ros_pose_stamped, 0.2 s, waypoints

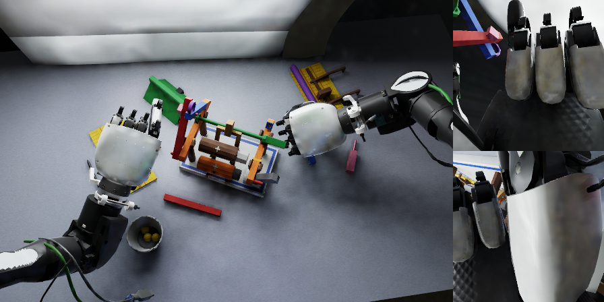R 506 -148 14, 16 2 -99, 15 -99 0, 10, tips 23 91 78, 27 58 83, 23 74 8, 40 72 -2, 58 70 -13. L 490 165 113, 59 -52 -62, 57 -27 78, 90, tips 30 -133 70, 34 -18 82, 15 -76 6, 30 -74 -6, 46 -72 -18. Camera 166 40 744, 40 -2 -92, -6 -100 0
right_pose: {position: {x: 0.5058, y: -0.1479, z: 0.0139}, orientation: {x: -0.994, y: -0.077, z: -0.082, w: 0.005}}
right_gripper: {position: 0.0101}
right_thumb: {thumb_x: 0.0232, thumb_y: 0.0907, thumb_z: 0.0781}
right_index: {index_x: 0.0273, index_y: 0.0577, index_z: 0.0831}
right_middle: {middle_x: 0.0231, middle_y: 0.0744, middle_z: 0.0080}
right_ring: {ring_x: 0.0405, ring_y: 0.0720, ring_z: -0.0023}
right_little: {little_x: 0.0577, little_y: 0.0696, little_z: -0.0130}
left_pose: {position: {x: 0.4896, y: 0.1653, z: 0.1132}, orientation: {x: 0.784, y: 0.439, z: 0.146, w: 0.413}}
left_gripper: {position: 0.0901}
left_thumb: {thumb_x: 0.0303, thumb_y: -0.1326, thumb_z: 0.0702}
left_index: {index_x: 0.0336, index_y: -0.0182, index_z: 0.0817}
left_middle: {middle_x: 0.0150, middle_y: -0.0759, middle_z: 0.0058}
left_ring: {ring_x: 0.0301, ring_y: -0.0742, ring_z: -0.0056}
left_little: {little_x: 0.0455, little_y: -0.0724, little_z: -0.0179}

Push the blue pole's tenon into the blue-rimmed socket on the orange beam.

right_pose: {position: {x: 0.5092, y: -0.1478, z: 0.0334}, orientation: {x: -0.993, y: -0.075, z: -0.089, w: 0.012}}
right_gripper: {position: 0.0000}
right_thumb: {thumb_x: 0.0232, thumb_y: 0.0908, thumb_z: 0.0781}
left_pose: {position: {x: 0.4902, y: 0.1647, z: 0.1142}, orientation: {x: 0.780, y: 0.441, z: 0.149, w: 0.417}}
left_gripper: {position: 0.0960}
left_thumb: {thumb_x: 0.0304, thumb_y: -0.1322, thumb_z: 0.0702}
left_index: {index_x: 0.0337, index_y: -0.0186, index_z: 0.0817}
left_middle: {middle_x: 0.0149, middle_y: -0.0759, middle_z: 0.0057}
